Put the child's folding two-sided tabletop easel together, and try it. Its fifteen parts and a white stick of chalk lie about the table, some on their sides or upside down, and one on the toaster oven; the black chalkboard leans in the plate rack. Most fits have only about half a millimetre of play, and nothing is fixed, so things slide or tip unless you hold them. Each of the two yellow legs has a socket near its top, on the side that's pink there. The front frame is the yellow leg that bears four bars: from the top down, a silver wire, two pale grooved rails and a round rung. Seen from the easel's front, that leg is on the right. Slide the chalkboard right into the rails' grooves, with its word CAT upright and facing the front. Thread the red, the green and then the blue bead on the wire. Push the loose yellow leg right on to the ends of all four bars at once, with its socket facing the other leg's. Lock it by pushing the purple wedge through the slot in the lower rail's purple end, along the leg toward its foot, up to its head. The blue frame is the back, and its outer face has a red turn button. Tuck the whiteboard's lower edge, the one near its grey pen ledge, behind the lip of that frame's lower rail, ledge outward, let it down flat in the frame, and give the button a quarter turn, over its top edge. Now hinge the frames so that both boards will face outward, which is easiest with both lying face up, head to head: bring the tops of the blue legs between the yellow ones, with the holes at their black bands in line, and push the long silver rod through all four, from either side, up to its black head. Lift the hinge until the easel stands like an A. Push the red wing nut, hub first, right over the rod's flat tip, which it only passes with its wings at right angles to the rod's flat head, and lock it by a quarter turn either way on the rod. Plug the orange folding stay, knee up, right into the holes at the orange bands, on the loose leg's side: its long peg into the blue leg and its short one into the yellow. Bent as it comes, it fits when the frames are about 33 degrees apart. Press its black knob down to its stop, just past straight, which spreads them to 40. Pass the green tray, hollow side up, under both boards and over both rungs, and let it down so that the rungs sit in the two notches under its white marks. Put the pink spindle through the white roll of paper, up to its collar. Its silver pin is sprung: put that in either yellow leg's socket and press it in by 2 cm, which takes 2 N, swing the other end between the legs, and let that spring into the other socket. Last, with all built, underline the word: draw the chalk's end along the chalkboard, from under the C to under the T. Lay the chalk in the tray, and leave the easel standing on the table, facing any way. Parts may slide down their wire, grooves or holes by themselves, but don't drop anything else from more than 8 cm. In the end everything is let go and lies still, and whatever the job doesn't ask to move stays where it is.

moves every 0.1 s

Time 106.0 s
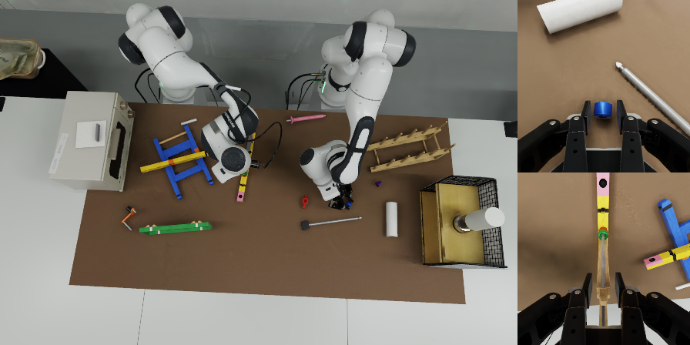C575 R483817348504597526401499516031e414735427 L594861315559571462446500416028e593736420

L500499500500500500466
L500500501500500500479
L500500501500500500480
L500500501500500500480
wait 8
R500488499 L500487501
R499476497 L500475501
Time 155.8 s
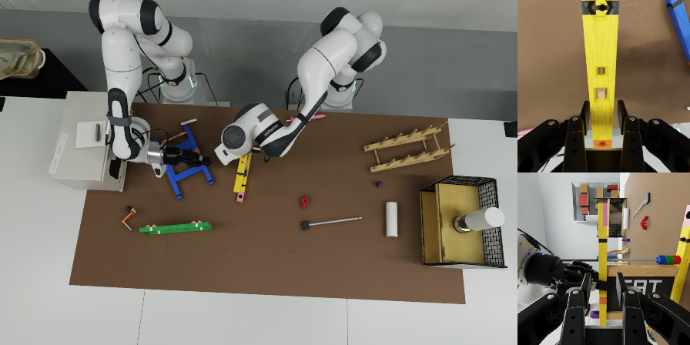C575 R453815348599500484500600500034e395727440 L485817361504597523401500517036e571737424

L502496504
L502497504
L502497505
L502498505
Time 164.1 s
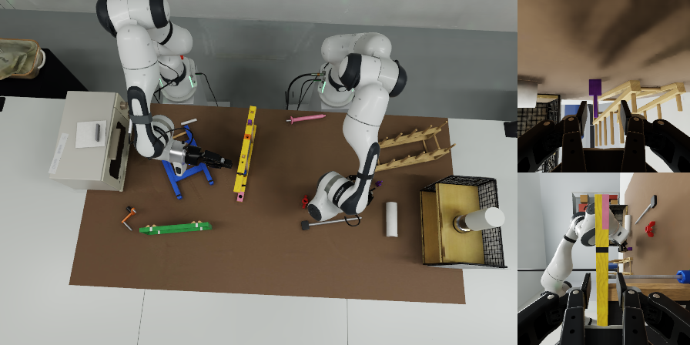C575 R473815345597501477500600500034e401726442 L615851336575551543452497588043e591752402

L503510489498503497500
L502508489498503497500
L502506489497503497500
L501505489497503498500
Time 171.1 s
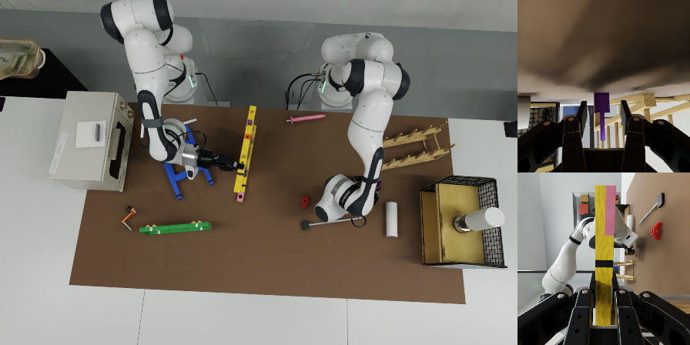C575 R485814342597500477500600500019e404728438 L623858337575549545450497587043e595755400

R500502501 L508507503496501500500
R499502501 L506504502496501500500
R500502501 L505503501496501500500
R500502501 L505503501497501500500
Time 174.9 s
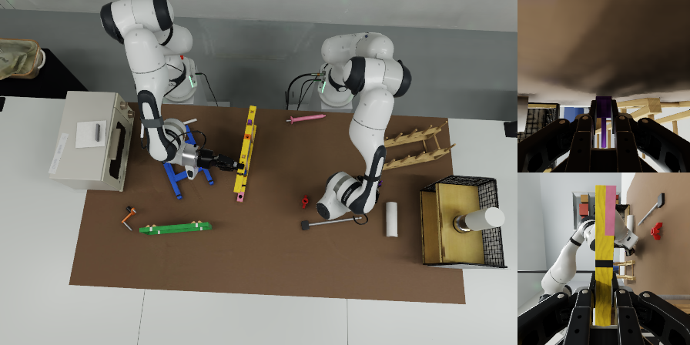C575 R485814342597500477500600500019e404728438 L625859338576550542451500587019e595753401

R500502501
R500502501
R500502501
R500502501
R500502501
R500502501
R500502501 L499488501
R500502501 L499475501
R500502501 L496461500
R500502501 L493447500499499500490
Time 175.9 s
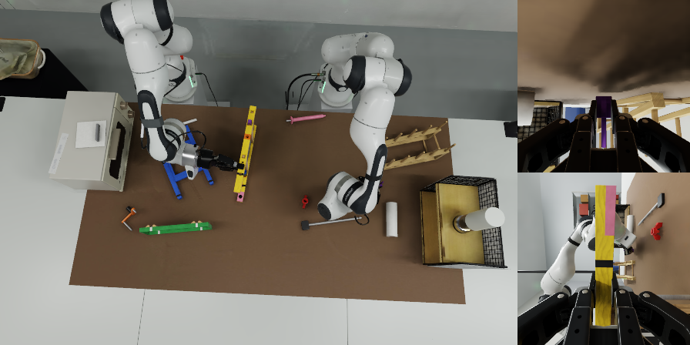C575 R485814342597500477500600500019e404728438 L625856336575551541452500588019e595752402

R500501501 L479434498496496503490
R500502501 L466426498493494504490
R500502501 L452427502490492507490
R500502501 L443431507488491508490
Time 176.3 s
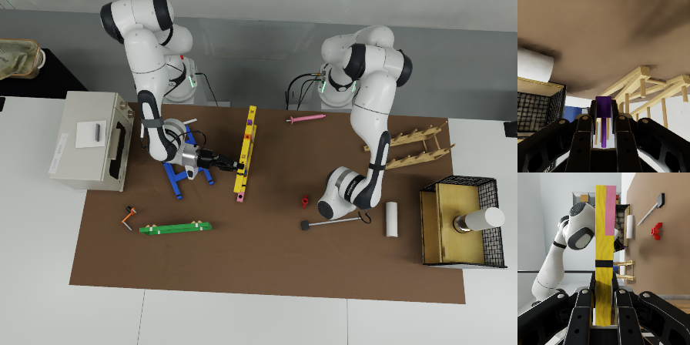C575 R485814342597500477500600500019e404728438 L616840332569561539448504585019e593745408

R500502501 L443444514488491508490
R500502501 L447456520488491507490
R500502501 L452466524489491506490
R500501501 L466477523492492503490
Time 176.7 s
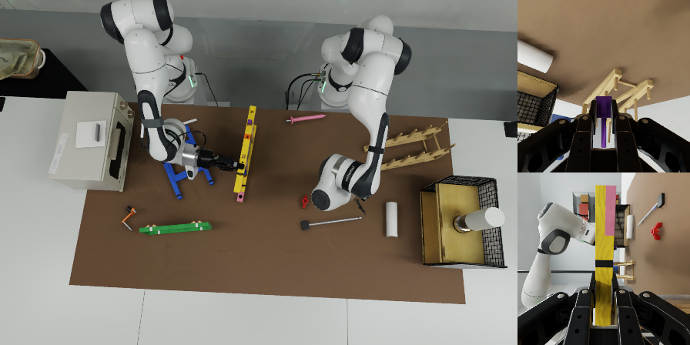C575 R485814342597500477500600500019e404728438 L600828333559573535441509580019e591739416

R500502501 L468482525492492503490
R500502501 L465485526490492504490
R500501501 L459485528488492505490
R500502501 L467485526490493503490
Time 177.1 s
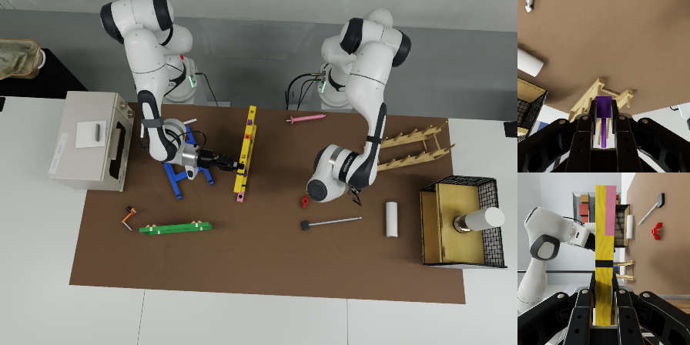C575 R485814342597500477500600500019e404728438 L589825336551580532435512575019e589735422

R500502501 L467484528490493503490
R500502501 L465486530489492504490
R500502501 L460487531488492505490
R500502501 L469489529491493503490
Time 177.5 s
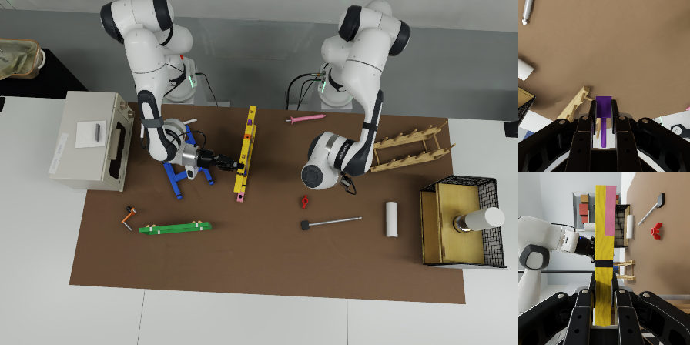C575 R485814342597500477500600500019e404728438 L577822340543586526430514570019e588731429

R500502501 L469488530490493503490
R500501501 L466488530489492504490
R500502501 L461488531488491505490
R500502501 L470489529491493503490
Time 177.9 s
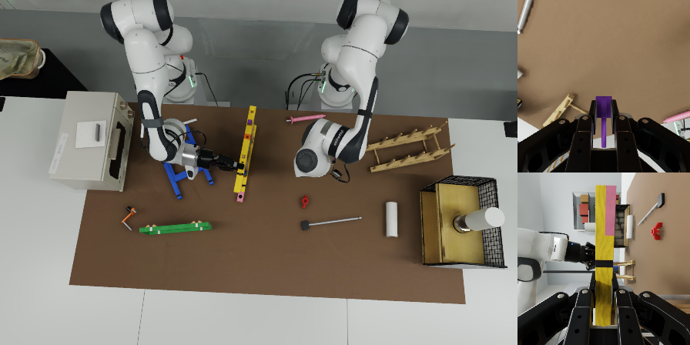C575 R485814342597500477500600500019e404728438 L567820343536591520426516565019e586728436

R500502501 L470488530490493504490
R500502501 L467489529489492505490
R500502501 L463489530488491506490
R500502501 L472490528491492503490
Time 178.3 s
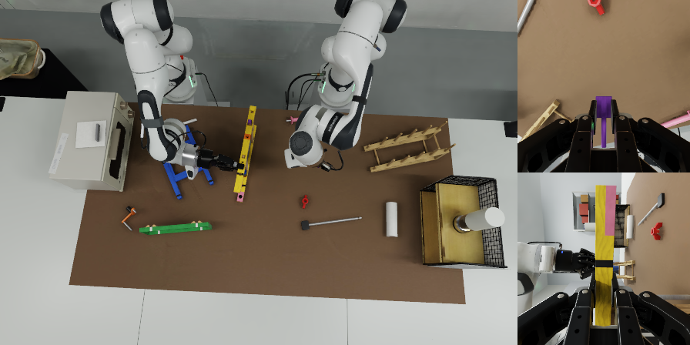C575 R485814342597500477500600500019e404728438 L554817348528595511421517559019e584725446

R500501501 L471490529491492503490
R500502501 L468490528490492504490
R500502501 L462490529489491506490
R500502501 L471491527491492504490
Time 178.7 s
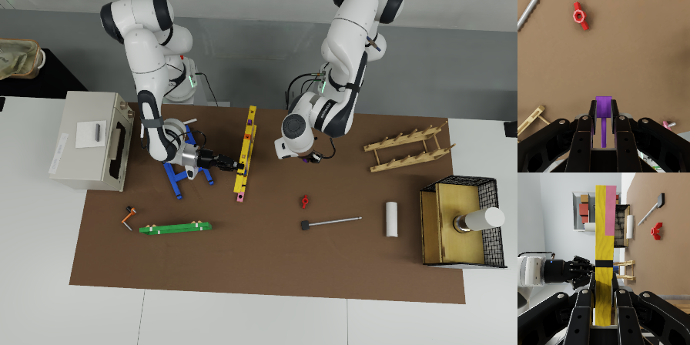C575 R485814342597500477500600500019e404728438 L544814351522598503417517553019e583724453

R500501501 L471490527490492504490
R500501501 L469490527489491505490
R500502501 L464490527488490507490
R500502501 L473492526491492505490
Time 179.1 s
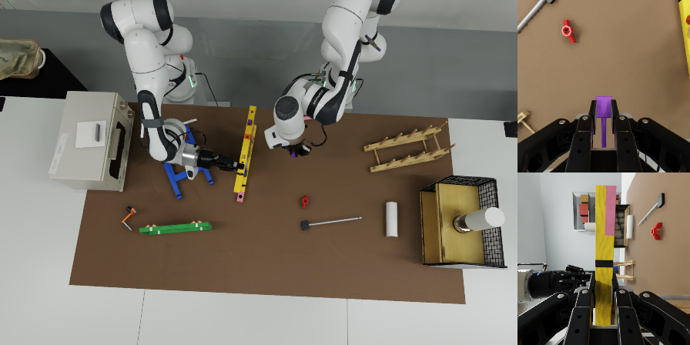C575 R485814342597500477500600500019e404728438 L531811355514599493412515546019e582723461

R500502501 L473492526491492505490
R500501501 L470491525490491506490
R500502501 L465490525489490507490
R500501501 L473493524491492505490
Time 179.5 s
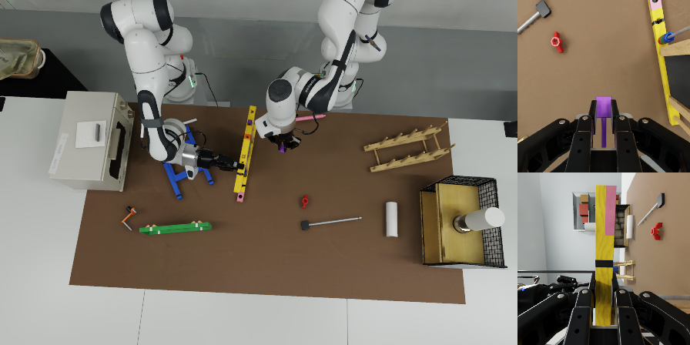C575 R485814342597500477500600500019e404728438 L521808358507598484409513540019e582723467

R500502501 L472493524491491505490
R500501501 L470493524490490506490
R500501501 L465492524489490507490
R500502501 L475495522491492505490
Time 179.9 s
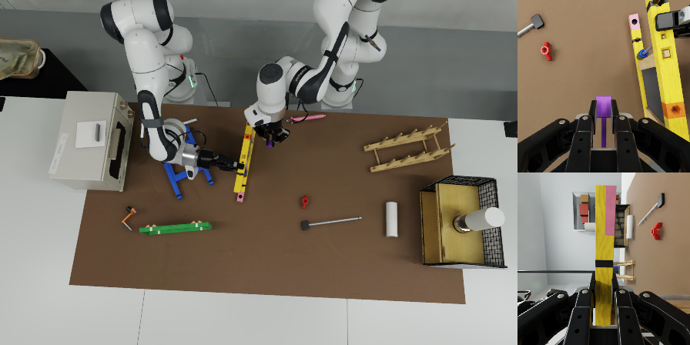C575 R485814342597500477500600500019e404728438 L509804362501596473406510533019e581724473

R500502501 L474495522491491506490
R500501501 L471496522490490507490
R500501501 L465495523489490508490
R500502501 L476498521492492506490
